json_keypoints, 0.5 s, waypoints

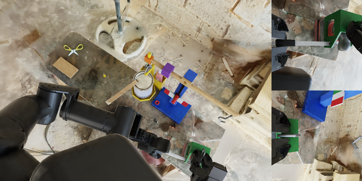R 336 -208 142, 71 19 -68, 25 -97 -2, 12. L 251 -55 83, 13 -54 -83, -97 -26 1, 16. Camera 148 18 995, 29 21 -93, 58 -81 0
{"right": {"points": [250.4, -231.1, 223.2, 331.5, -192.3, 142.1, 339.5, -223.5, 141.6]}, "left": {"points": [235.4, 9.8, 182.7, 233.8, -59.2, 82.9, 268.6, -50.0, 82.4]}}

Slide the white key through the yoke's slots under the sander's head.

{"right": {"points": [249.5, -231.4, 221.8, 333.3, -198.3, 141.9, 338.3, -217.7, 141.6]}, "left": {"points": [238.2, -0.8, 182.6, 245.0, -67.6, 82.6, 264.3, -62.5, 82.5]}}
